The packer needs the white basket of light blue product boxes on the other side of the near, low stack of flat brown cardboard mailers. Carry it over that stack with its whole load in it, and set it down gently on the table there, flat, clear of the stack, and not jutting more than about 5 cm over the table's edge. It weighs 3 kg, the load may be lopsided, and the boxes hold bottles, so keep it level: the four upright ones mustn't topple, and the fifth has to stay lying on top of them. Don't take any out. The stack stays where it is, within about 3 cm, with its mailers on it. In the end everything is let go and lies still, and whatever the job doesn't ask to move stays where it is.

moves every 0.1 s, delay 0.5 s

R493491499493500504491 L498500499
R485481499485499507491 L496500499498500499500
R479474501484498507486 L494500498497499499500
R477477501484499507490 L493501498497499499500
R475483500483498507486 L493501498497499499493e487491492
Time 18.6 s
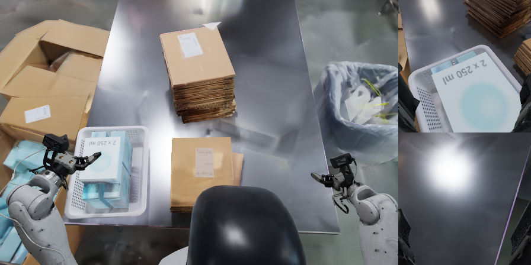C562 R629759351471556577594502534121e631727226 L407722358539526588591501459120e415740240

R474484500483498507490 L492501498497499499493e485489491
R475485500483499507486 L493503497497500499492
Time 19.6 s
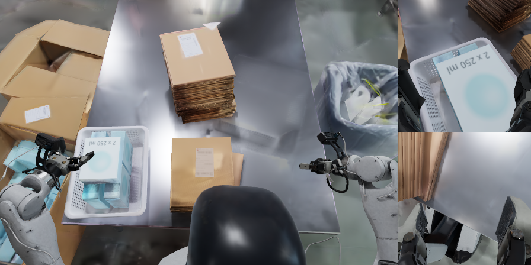C562 R606746347450580533587545520082e640712250 L402723356539533586592493461107e408734237

R475493500483500507490 L489504496495498498494
R470494500490499503494 L488504496494499498489
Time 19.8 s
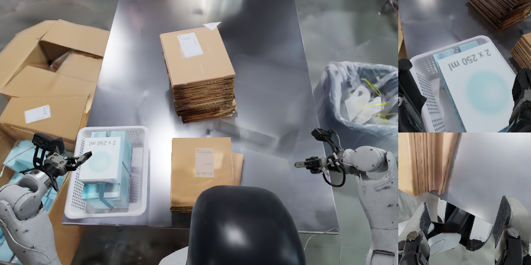C562 R599744347445580522583553515074e638711257 L400723355539534585592490462104e407733237

R468495500 L486506495493499497492
R472496498 L489504496495499498495
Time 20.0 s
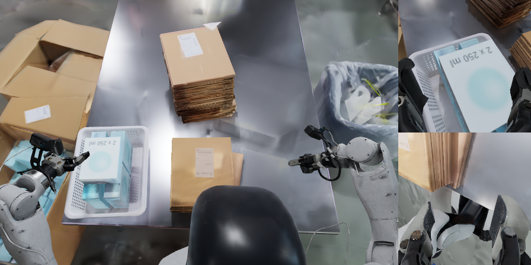C562 R593743346439578512579561508066e638705262 L398724355539536585592488462100e405732236

R471497498e499492504 L488505496495498498491
R466497498e498492506 L487506496494498498492
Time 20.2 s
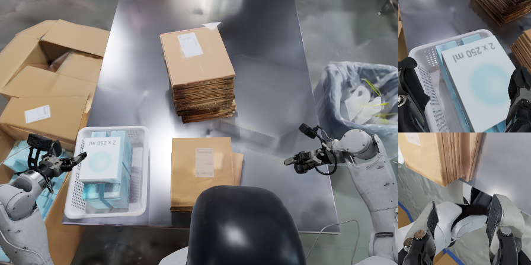C562 R587741345434575502575566500057e638700267 L396725354539538584592485464095e403730235

R472497498 L488505496495499498495
R471497498 L489506496494499498490e488485496
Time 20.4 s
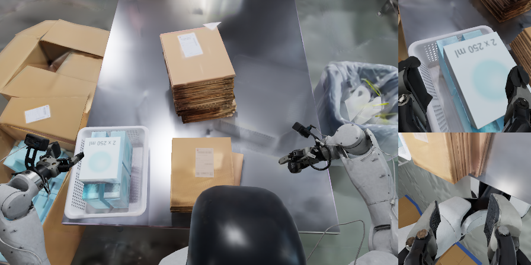C562 R581740346433575498575566496054e637696271 L394726353539541582592482465088e402728236

R467498498 L487508495492499498491e486481495
R470498497 L489509495493499499495
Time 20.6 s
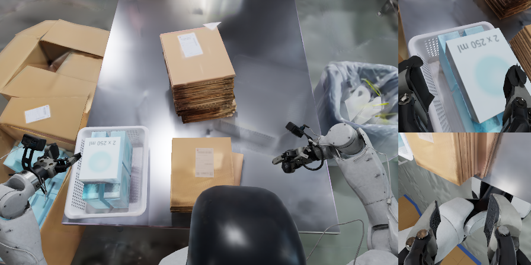C562 R575740345433575497575566496054e636696271 L392727352539544581592479466084e400727236

R470498497 L489510496493499498491
R466499498 L489510495492499497491
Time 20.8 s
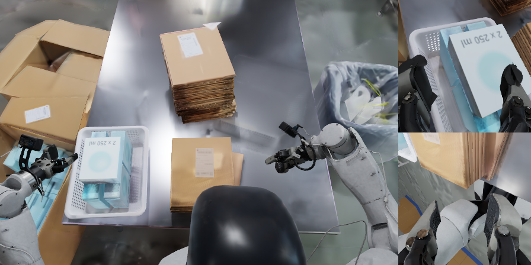C562 R569739345434575497575566496054e636695273 L389728351539546580592476468078e399725236

R470499497 L490507496493499498494e488480498
R471499498501500500500 L490507497493499498492e486476498
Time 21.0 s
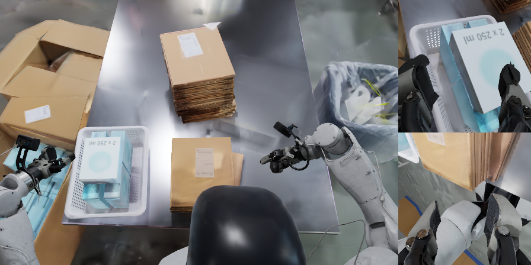C562 R564739345434575498575566496054e635695274 L387728350540549578592473470072e397723235

R467499499502502500500e493500510 L488513494490500499493
R469499497 L490512495491500499495
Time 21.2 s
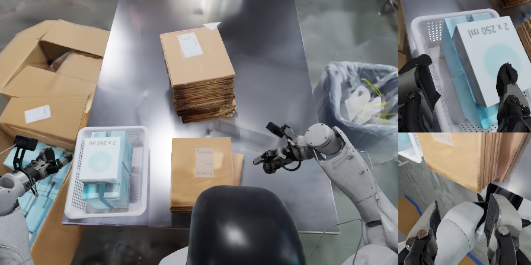C562 R558738344434575498575566496054e634695276 L385730349540552576591471472068e395720235

R471501497502501500500 L490510496492499498500
R467501499504503500500 L489510496490499498500e489474506
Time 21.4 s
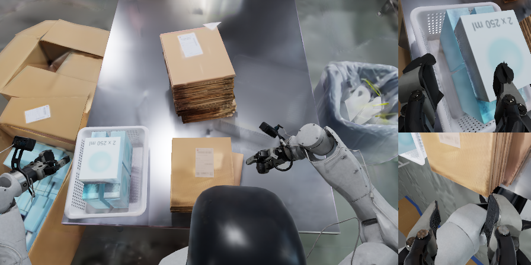C562 R551738344434575497575566496054e632696278 L383732349541555573591467474062e393717235

R470501497503501500500 L491509497492500499500e489472504
R470501497503501500500 L490511496491500499500
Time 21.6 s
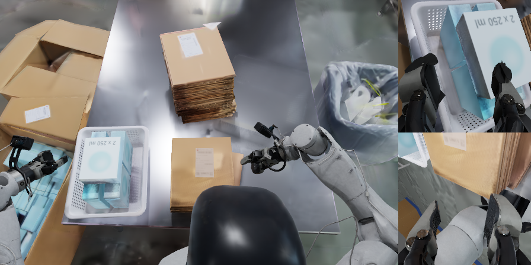C562 R546738344434575499575566496054e631696280 L381733348541558570590465476057e391713235

R466502499504503500500 L490515494489500498500
R470501496503501501500 L490510496491500499500
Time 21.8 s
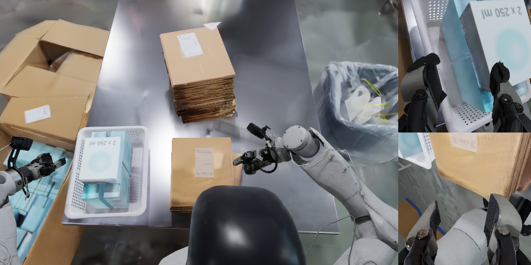C562 R540738343434575501575566496054e629697281 L379736347542562567590462478054e389710236

R470502497502501501500 L491510497491501499500e494470515
R467503500503503500500 L491512497490501498500e495470520
